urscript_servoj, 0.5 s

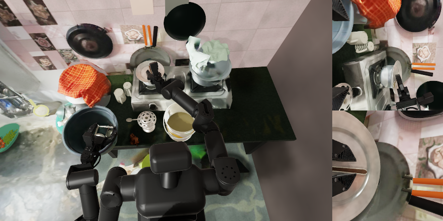R joints -81 -1 75 -43 -81 23 -24, 781 77 267, 85 29 -44, 32 -95 -1, 24. L joints 33 18 53 -158 46 55 -22, 372 334 306, 93 -25 -27, -26 -97 -1, 108. Camera -97 5 1289, 48 -1 -88, -6 -100 -2
servoj([-1.4130, -0.0137, 1.3071, -0.7458, -1.4146, 0.4063, -0.4226]) # right
rq_move(199) # right
servoj([0.5674, 0.3075, 0.9281, -2.7618, 0.8013, 0.9671, -0.3913]) # left
rq_move(0) # left

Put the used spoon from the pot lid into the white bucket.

servoj([-1.4126, -0.0146, 1.3089, -0.7443, -1.4117, 0.4020, -0.4213]) # right
rq_move(255) # right
